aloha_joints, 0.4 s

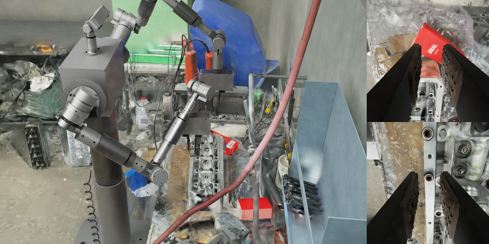R joints 148 -98 -101 -90 37 131 -38, 374 -117 186, 0 0 -100, 100 4 0, 19. L joints -68 91 84 -102 -28 -51 86, 459 145 248, 0 0 -100, 100 5 0, 19. Camera 487 -1560 1301, -9 82 -56, 99 10 0
[-1.184, 1.591, 1.471, -1.785, -0.496, -0.897, 1.505, 0.24, 2.584, -1.714, -1.758, -1.572, 0.641, 2.283, -0.666, 0.25]

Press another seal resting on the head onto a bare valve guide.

[-1.184, 1.591, 1.471, -1.785, -0.496, -0.897, 1.505, 0.24, 2.573, -1.714, -1.769, -1.572, 0.634, 2.270, -0.666, 0.25]
